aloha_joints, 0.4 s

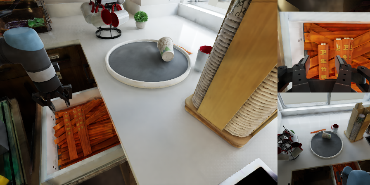R joints -212 -81 159 -168 -90 -109, 277 -17 -41, -1 1 -100, 97 -23 -1, 45. Camera 284 -514 405, 47 55 -69, 77 -63 2
[-3.703, -1.405, 2.780, -2.935, -1.572, -1.902, 0.53]

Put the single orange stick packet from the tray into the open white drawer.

[-3.705, -1.888, 2.668, -2.348, -1.572, -1.903, 0.58]
